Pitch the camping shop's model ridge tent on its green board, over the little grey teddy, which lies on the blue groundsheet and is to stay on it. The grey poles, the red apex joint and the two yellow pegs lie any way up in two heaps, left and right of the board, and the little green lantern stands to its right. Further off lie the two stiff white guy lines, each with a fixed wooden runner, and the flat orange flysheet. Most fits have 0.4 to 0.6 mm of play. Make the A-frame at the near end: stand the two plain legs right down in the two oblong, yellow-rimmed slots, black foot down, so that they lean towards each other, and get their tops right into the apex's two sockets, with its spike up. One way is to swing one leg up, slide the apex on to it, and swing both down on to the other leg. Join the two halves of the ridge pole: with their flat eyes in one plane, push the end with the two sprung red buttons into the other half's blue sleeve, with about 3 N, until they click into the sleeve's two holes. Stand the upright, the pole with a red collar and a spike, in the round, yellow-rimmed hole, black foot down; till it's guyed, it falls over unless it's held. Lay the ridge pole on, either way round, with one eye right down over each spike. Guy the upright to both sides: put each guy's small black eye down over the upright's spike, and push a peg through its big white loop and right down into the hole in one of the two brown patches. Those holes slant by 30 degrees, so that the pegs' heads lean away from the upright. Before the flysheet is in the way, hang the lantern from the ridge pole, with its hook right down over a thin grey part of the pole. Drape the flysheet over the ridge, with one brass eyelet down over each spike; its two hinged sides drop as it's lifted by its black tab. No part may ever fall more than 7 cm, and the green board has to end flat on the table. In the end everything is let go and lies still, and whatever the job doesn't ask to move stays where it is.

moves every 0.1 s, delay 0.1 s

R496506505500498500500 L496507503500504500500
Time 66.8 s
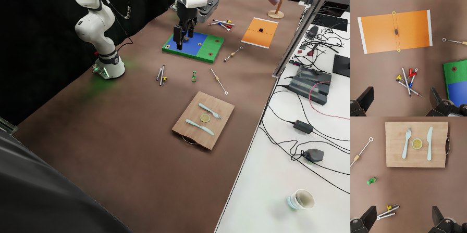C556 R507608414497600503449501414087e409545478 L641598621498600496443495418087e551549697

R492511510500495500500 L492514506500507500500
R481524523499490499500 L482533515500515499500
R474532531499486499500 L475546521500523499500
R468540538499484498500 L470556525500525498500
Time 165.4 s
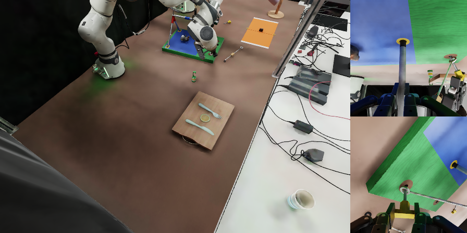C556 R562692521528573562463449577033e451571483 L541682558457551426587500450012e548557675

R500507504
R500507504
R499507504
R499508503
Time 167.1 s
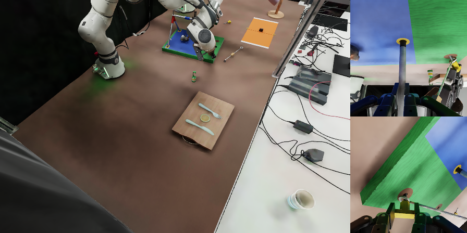C556 R561696524528573562463449577033e452573483 L541682558457551426587500450012e548557675

R500504501500500499516 L501501502501500500524
R499504501500501500516 L501501502500500500524
R500502501501501500509 L499497499499501501515
R501499500 L500497500500500500506
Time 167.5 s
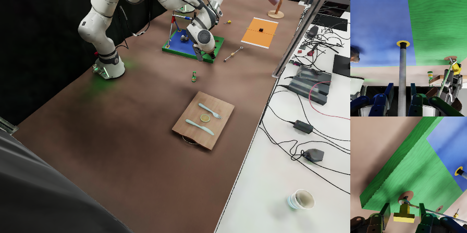C556 R560698524529573562463449578049e453573483 L542682558457551426587501450033e548557674

hold
hold
hold
hold
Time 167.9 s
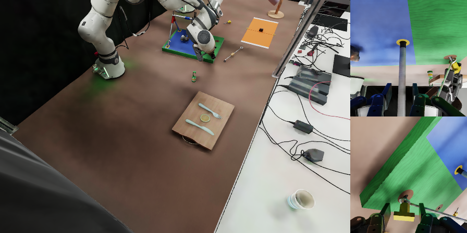C556 R560697524529573562463449577048e453573483 L542682558457552426587501450036e547557675

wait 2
R499497498 L502498503
R498494495 L503496506
R494485488499499500500 L507491513
R490479482497497500500 L509488517
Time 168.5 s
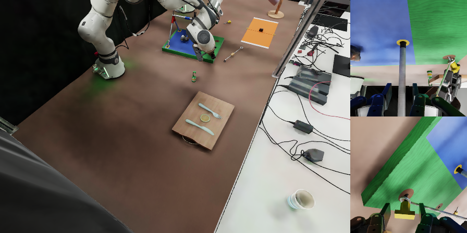C556 R560696523529573562463449577048e451572483 L543681560457552426587500450036e547556676

R483474472492493498492 L513487520498504495500
R479474466488490497492 L514488519497507491500
R472475457483485496494 L519490513494514481500
R469476451479480496500 L522493508492520473500
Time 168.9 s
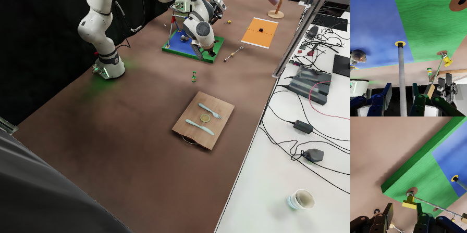C556 R554686510526579555451462578040e443563482 L548676567457554427582488443036e544552683

R465481446477477497500 L527498498491523469500
R464486447476475498500 L528503492491526468500
R465494448477474499500 L530507486491527469500
R467497450477474501500 L531509484491528469500
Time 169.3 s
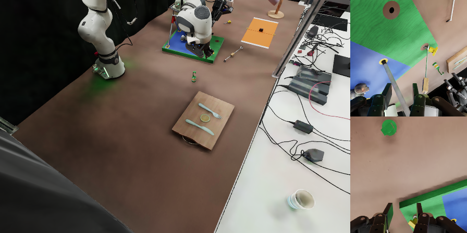C556 R540679488515593533423490563041e431554483 L559674566459563434542449425036e545552683

R469505453478472503500 L529510482492528471500
R471511456477470505500 L528510480493528473500
R481514470484479504500 L529513478493531472500
R490513482489487503500 L532515476492534471500
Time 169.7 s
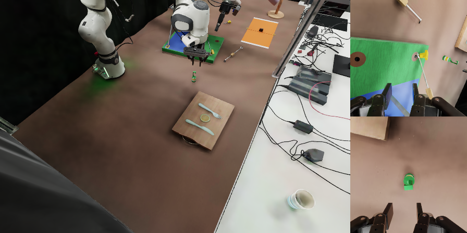C556 R527681469502600506404500528041e427552484 L571678559462573443481433428036e551557676

R498507493495494501500 L532516474493535472500
R500502497 L531516473493536473500
R501498499 L530517474494537475500
L529517475494537477500
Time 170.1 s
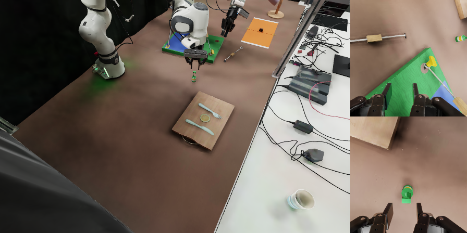C556 R526684466500600500402500519041e428552484 L584684549467582453424447462036e557567667

L528518475495538479500
L526518475496537480500
L523519476497536481500
L520519477496535483500
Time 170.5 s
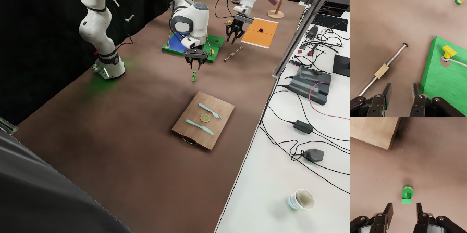C556 R526684466500600500402500519041e428552484 L594691539471588464405475516036e563581658

L516521481497535485500
L515522483498535486500
L508516488499525490500
L503510491499515494500
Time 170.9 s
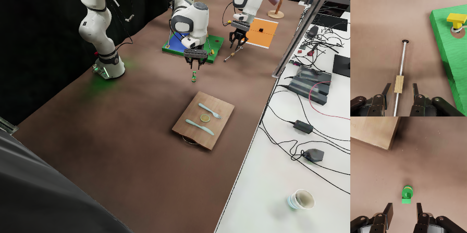C556 R526684466500600500402500520041e428552484 L600698533474593473420495559036e566594651

L502504498499507497500
L501502500
hold
hold
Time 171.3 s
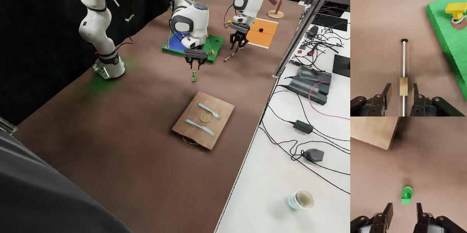C556 R526684466500600500402500520041e428552484 L601701531476594475428500569036e566599649

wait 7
R500503500 L500503500
R500506500 L500506499
R501509500 L499508499
R502509500 L499507498
R501509500501499500500 L499506498
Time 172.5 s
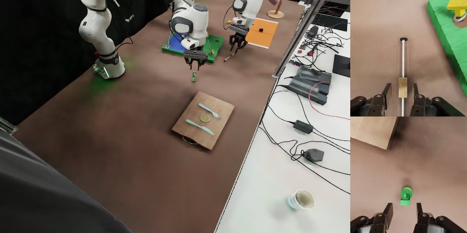C556 R525686466500600499402500520041e429552484 L601704531476594475428500569036e566601648

R501508500 L500506499
R501508500 L499507499
R502508500 L499507499
R502507501 L499505498
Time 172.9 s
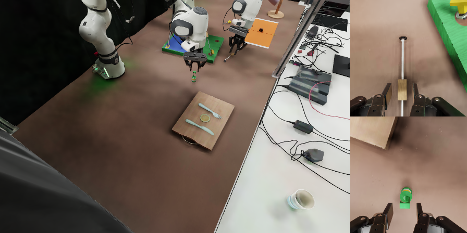C556 R525689466500600500402500519041e430554483 L600706530476594475428500569036e566602648

R502507501 L500505499
R502508501 L501506500
R501508501 L501507500
R501508501 L501507500
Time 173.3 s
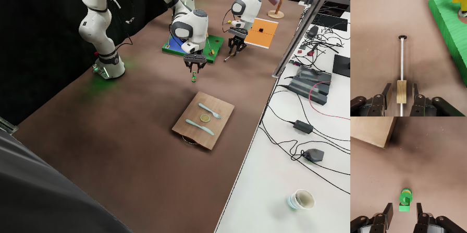C556 R525691466500600500402500519041e432554483 L600709530476594475428500569036e566604647

R501507501 L501505500
R502504500500500500460 L500502500501500500464
R502502500500500500460 L500501500501500500463
R502501500500500500462 L500501500501500500467
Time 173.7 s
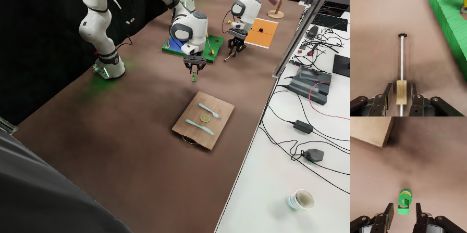C556 R525693466500600500402500519033e433555483 L600710530476594475428500569028e566605647

R501501501500500500473 L500502500500500500477
R501501500500500500482 L500502501501500500485
R501501500500500500482 L500502501501500500485
R501501500500500500482 L500502501500500500485
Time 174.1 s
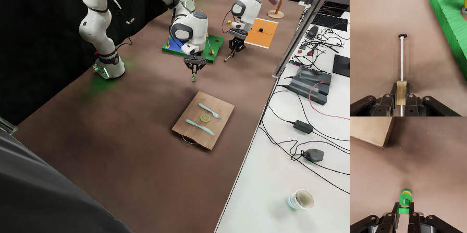C556 R525693466500600500402500519018e433555483 L600710530476594475428500569015e566606647

L500502501
L500502501
L500502501
L500502501
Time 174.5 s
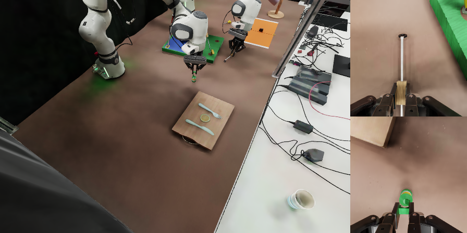C556 R525693466500600500402500519018e433555483 L600710530476594475428500569015e566605647

R500497500 L500498501
R500493500 L500494501
R500481500 L500482501
R499471500 L500471500
R496462508500494500490 L495460503499503504490
R493461515500489500490 L491457507498506507490
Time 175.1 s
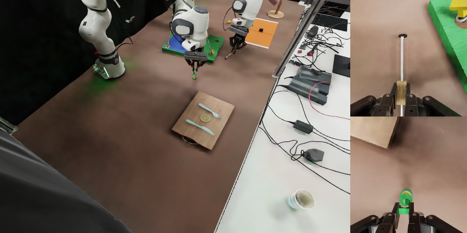C556 R526685467500600500401500517018e429553484 L600702530475594475428500570015e566601649

R487463534500483500490 L479451517495510513490
R482465546500478501490 L468446526493513517490
R479471558500477501490 L457448534491514519490
R479476558500478500490 L456455536490514519490
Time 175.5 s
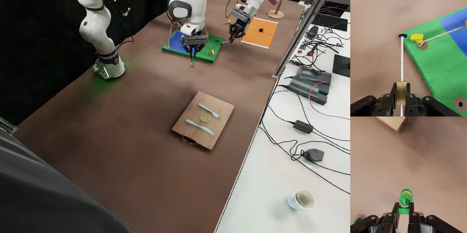C556 R521671482500600499401500490018e417547488 L590682537454585474441492580015e569588657

R478481562501477500490 L451465537488513520490
R476483567501476500490 L451468538487513520490
R477484569501477500490 L451477539485512521490
R479485567500479500490 L451484537484512523490
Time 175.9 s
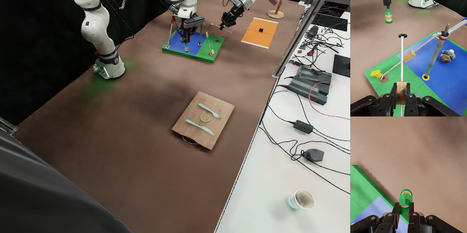C556 R513663510500600500411500455018e407544493 L570667553427563474461493592015e573576669

R480488564500479500490 L466498525487508518490e519505517
R482489563501479501490 L481504514490505511490e518511510
R483490562501479501490 L493501503495502504490
R485490561500480501490 L497498501
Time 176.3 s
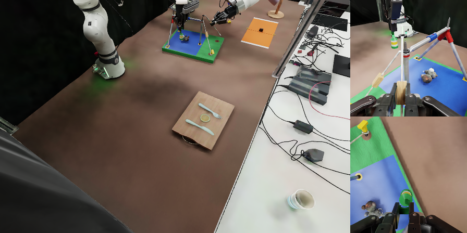C556 R505659538500600500429500429018e404543497 L558667562412540474472501596015e579577676

R490492562500479500490 L500496498
R493493561500478500490 L500497499
R498495542500484500490
R500497524500490501490
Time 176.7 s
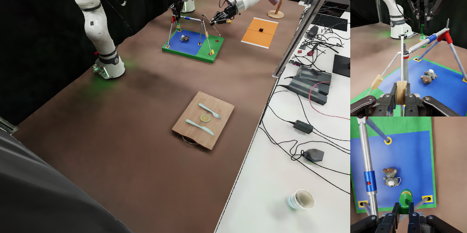C556 R500656564500600500454500411018e407545502 L557666562412540474472501596015e579577676

R502498506500495500490
R500498502
R499498500
R499498499
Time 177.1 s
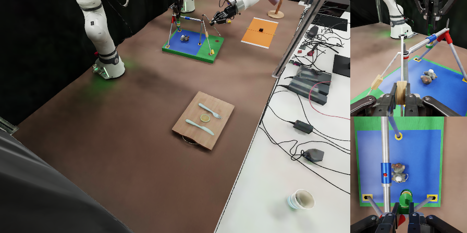C556 R501656568500600500460500408018e410545503 L557666562412540474473502596015e579577676

R499498499
R499499499
hold
hold
hold
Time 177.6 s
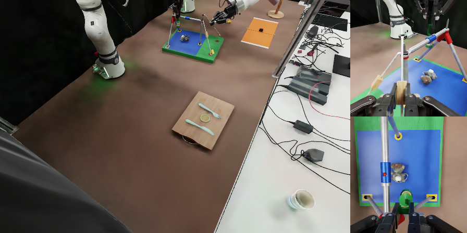C556 R500655568500600500460500408018e409545503 L557666562412540474473502596015e579577676

hold
R501500501 L500502500
R503500502 L499503501
R504500503 L499505500
R505500504 L500506500
R505501505 L500507499
R504500506 L500509499499501501490
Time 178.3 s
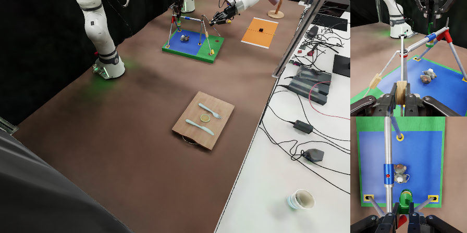C556 R502655569500600500461500408018e410546503 L557667562412540474472501596015e579577676

R503500507 L500510499
R503500507 L501509499
R503501508 L501508499
R503501508 L500508498500500500490
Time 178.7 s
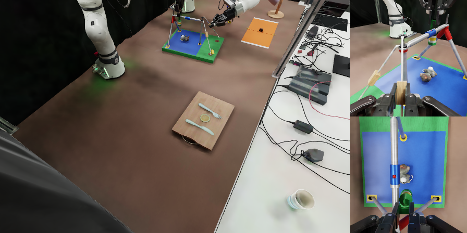C556 R503655571500600500461500408018e412546504 L557670563411539474473502596015e580579675

R503501508 L500509498
R503500507 L500510499
R503501505 L501506499500500501490
R502501503 L501503499
